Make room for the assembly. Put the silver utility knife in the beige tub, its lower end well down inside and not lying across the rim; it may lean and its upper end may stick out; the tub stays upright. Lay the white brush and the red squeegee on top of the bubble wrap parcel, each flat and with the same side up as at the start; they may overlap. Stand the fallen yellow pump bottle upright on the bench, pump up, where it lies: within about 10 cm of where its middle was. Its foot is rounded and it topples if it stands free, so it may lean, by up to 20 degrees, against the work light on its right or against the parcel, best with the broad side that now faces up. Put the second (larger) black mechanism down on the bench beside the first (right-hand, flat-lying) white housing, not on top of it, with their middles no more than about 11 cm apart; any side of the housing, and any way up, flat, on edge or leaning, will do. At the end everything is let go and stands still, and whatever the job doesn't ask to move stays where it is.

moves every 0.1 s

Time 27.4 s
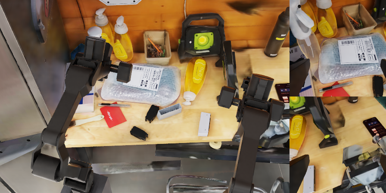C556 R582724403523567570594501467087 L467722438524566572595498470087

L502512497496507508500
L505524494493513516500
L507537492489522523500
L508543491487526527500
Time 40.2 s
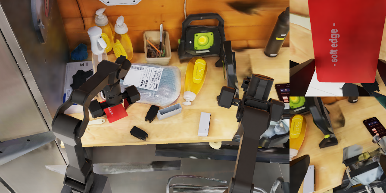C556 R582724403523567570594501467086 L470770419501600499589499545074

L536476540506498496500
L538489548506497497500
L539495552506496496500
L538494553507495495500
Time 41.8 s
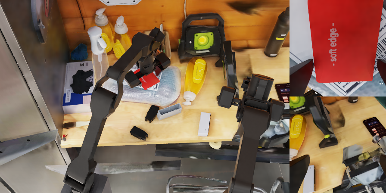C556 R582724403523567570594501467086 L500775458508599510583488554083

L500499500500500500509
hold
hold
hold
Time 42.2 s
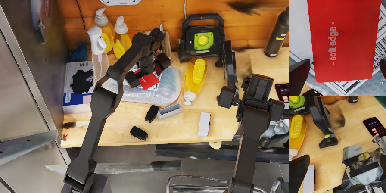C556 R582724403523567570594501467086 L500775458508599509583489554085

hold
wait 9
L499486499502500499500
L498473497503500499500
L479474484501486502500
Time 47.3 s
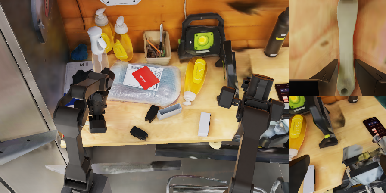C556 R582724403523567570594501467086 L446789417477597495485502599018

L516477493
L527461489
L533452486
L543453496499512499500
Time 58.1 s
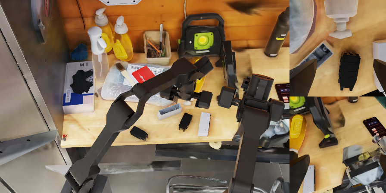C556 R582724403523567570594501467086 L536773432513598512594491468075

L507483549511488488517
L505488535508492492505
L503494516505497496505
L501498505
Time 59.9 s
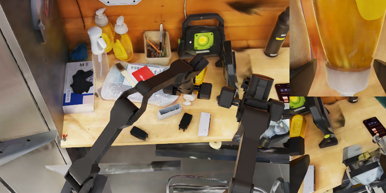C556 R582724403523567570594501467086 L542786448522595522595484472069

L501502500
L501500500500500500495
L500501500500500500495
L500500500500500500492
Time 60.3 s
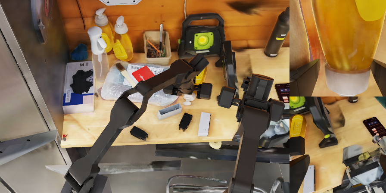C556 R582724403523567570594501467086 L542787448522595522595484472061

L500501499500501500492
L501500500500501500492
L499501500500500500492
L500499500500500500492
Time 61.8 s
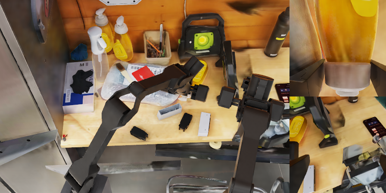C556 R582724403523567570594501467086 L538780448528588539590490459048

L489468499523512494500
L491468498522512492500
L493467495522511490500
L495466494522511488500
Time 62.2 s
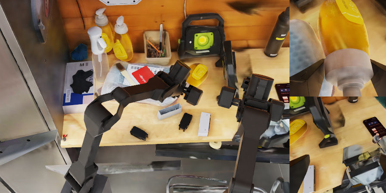C556 R582724403523567570594501467086 L535768447545569556581495442048

L498466494521511486500
L500468494520510485500
L503468495519510483500
L504469496518511482500
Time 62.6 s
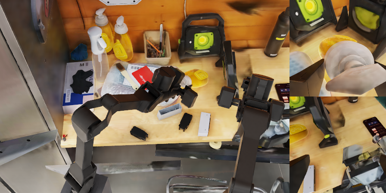C556 R582724403523567570594501467086 L536757446566541563570495429048

L507470500517511481500
L508471504515510480500
L511473509513509478500
L513475513512510477500
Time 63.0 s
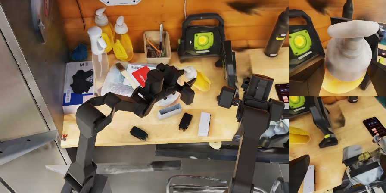C556 R582724403523567570594501467086 L541747448581509557558491419048

L515477518510509479500
L516478522508508481500
L515484517501505494500
L514489510495504507500
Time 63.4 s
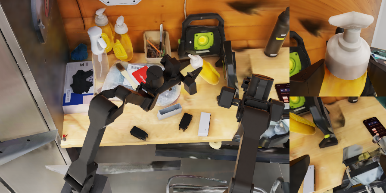C556 R582724403523567570594501467086 L547742456586492550549485414048

L511490506495502511500
L509493505495502510500
L505493503498501505500
L501493501
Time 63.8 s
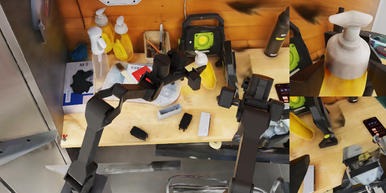C556 R582724403523567570594501467086 L550741457587507548549485414048

L499495500
L500496500
L500495501
L500494500
L500497500
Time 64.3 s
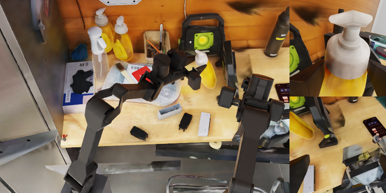C556 R582724403523567570594501467086 L550741457587506548548486414048

hold
hold
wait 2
L504501503497501506500
L509501505495502512500
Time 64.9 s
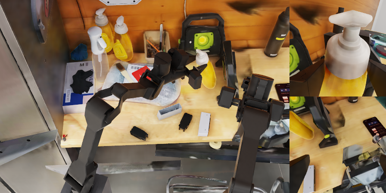C556 R582724403523567570594501467086 L551741458587511547548486414048

L511500506493502514500
L511501506493503514500
L512500506493503514500
L511502506493503515500
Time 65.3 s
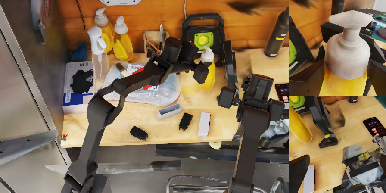C556 R582724403523567570594501467086 L556741460585533541547487413048

L511502507493504515500
L512502506493504514500
L510504505494503510500
L508506504496502506500
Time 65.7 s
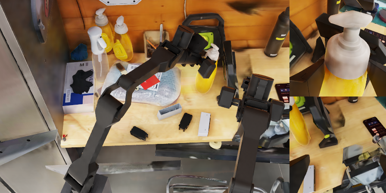C556 R582724403523567570594501467086 L560742462580549534545487411048

L505507504498501503500
L503506503
L502506501
L501505500
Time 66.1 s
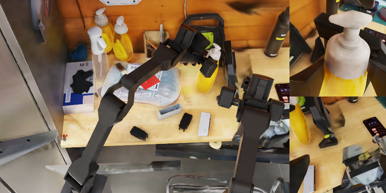C556 R582724403523567570594501467086 L562743463580550533544487411048

L504504503
L508505505
L509505505
L508505504
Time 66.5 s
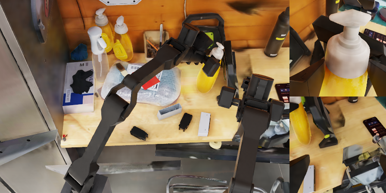C556 R582724403523567570594501467086 L565743465580550533544488411048

L506505504
L505504503
L502505502
L501504501
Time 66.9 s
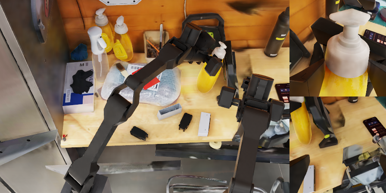C556 R582724403523567570594501467086 L566744465580550533544488411048

L500504500
L500504500
L499506500
L499505501
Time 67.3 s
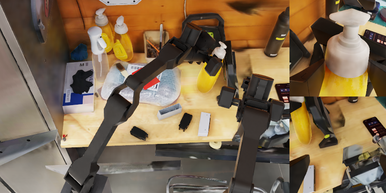C556 R582724403523567570594501467086 L566744465580550533544488411048

L500503500
L500503500
L500503500
L500503500
hold
L500501500500500500515
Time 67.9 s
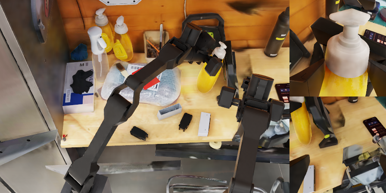C556 R582724403523567570594501467086 L567744465580550533544488411050

L500501500500500500515
L494498498500499500510
L489491495
L482486492501499500507
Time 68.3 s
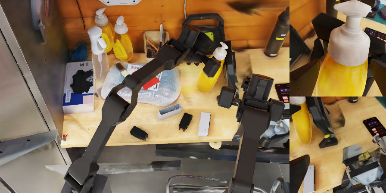C556 R582724403523567570594501467086 L563744464579551533545487412063

L479483491501499500506
L475480489500498500515
L472476488500498499512
L476479490500499499512
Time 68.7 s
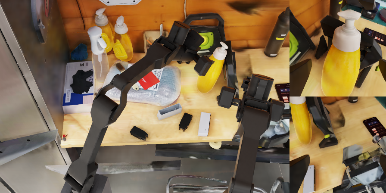C556 R582724403523567570594501467086 L554736460578551535547487413082

L483485492
L492492496
L498497498
L500498500
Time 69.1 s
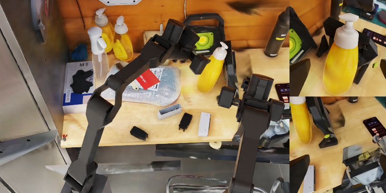C556 R582724403523567570594501467086 L550733459579551535547487413086

L500497500
L500497500
L500498500
hold
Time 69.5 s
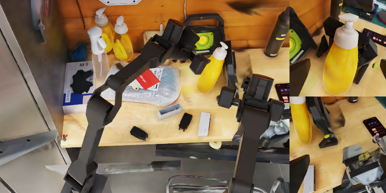C556 R582724403523567570594501467086 L550733459579551535547487413086

hold
hold
hold
hold
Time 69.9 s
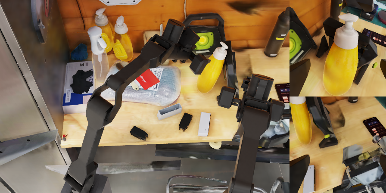C556 R582724403523567570594501467086 L550733459579551535547487413086

hold
hold
hold
hold
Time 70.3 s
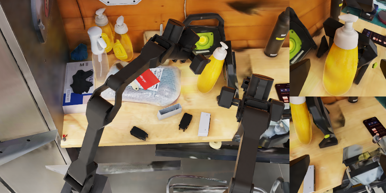C556 R582724403523567570594501467086 L550733459579551535547487413086

done
